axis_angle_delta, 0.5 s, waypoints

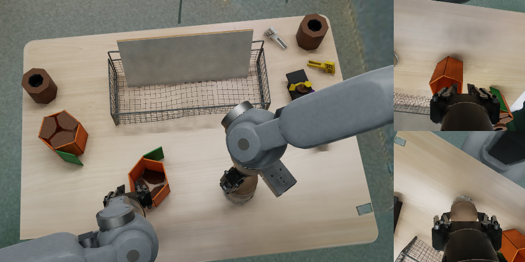R 325 -77 73, 0 0 -100, -51 86 0, 67. L 336 164 78, 50 4 -86, -9 100 -1, 26. Camera 100 46 1077, 33 -4 -94, -11 -99 0

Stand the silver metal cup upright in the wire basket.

right position: 0.7 0.1 6.5; rotation: 0.94 0.07 -0.33 3.0; gripper: 5.5
left position: -0.5 -0.4 5.5; rotation: -0.67 0.62 0.40 8.5; gripper: 2.6
